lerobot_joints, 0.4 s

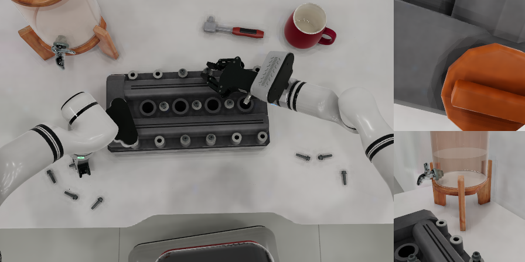R joints 30 105 -113 -50 -63 -38 87, 462 -47 108, 48 73 -49, 83 -55 -1, 22. L joints -58 -96 155 60 114 75 -158, 304 274 16, -8 32 -94, -97 -24 0, 12. Camera 160 12 972, 20 -2 -98, -10 -99 0
{"right_j1.pos": 29.7, "right_j2.pos": 105.0, "right_j3.pos": -113.2, "right_j4.pos": -50.4, "right_j5.pos": -63.2, "right_j6.pos": -37.7, "right_j7.pos": 87.2, "right_grip.pos": 35, "left_j1.pos": -57.6, "left_j2.pos": -96.1, "left_j3.pos": 155.0, "left_j4.pos": 59.8, "left_j5.pos": 114.1, "left_j6.pos": 75.2, "left_j7.pos": -157.7, "left_grip.pos": 19}

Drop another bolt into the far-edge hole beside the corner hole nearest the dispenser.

{"right_j1.pos": 29.5, "right_j2.pos": 89.9, "right_j3.pos": -123.9, "right_j4.pos": -68.7, "right_j5.pos": -70.8, "right_j6.pos": -33.0, "right_j7.pos": 110.3, "right_grip.pos": 37, "left_j1.pos": -56.3, "left_j2.pos": -84.4, "left_j3.pos": 150.0, "left_j4.pos": 75.2, "left_j5.pos": 111.1, "left_j6.pos": 76.9, "left_j7.pos": -161.2, "left_grip.pos": 0}
